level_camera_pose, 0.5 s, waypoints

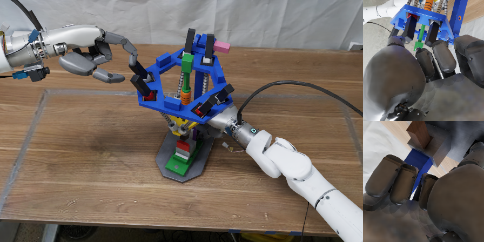R 56 795 620, -29 81 51, 43 59 -69, 88, tips -44 -117 235, -42 -225 236, -7 -141 131, 15 -145 126, 32 -144 124. L -111 468 493, 73 64 -23, 49 -25 84, 29, tips -49 141 237, -47 178 237, -18 134 146, 1 139 144, 16 150 121. Camera 853, 0 79 61, 100 -1 0
R514699405471581551543559431088t500500500i500500500m500500500r500500500l500500500 L472617373573564477549475584029t500500500i500500500m500500500r500500500l500500500

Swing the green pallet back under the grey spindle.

R511699408471581551533558426090 L472617373573564477549475584031i500499500
